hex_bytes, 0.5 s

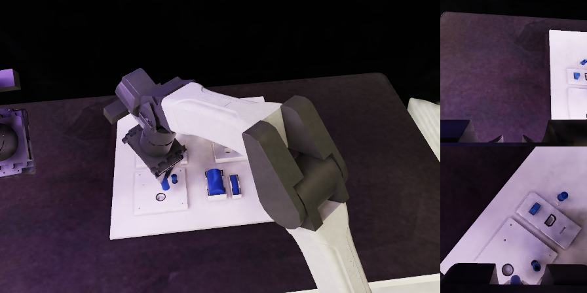R -124 655 523, -28 91 31, 72 -1 70, 13. L -340 539 444, -14 77 62, 98 0 21, 25. Camera 731, -1 73 68, 100 1 0

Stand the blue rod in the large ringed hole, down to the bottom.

7E87ED827800807800FFF800800800800800800A92
